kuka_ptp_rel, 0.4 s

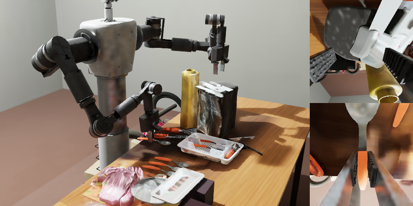R joints -56 90 27 -100 28 111 64, 307 -54 64, 8 2 -100, 14 -99 0, 15. L joints 6 54 129 103 82 137 -67, 459 398 352, -1 -2 -100, -1 -100 2, 80. Camera 1299 -1473 894, -53 78 -34, 83 56 0

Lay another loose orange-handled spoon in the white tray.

R: PTP_REL {A1 6.14, A2 4.76, A3 6.71, A4 15.51, A5 0.05, A6 -4.76, A7 -5.73}
R: GRIP(0.0)
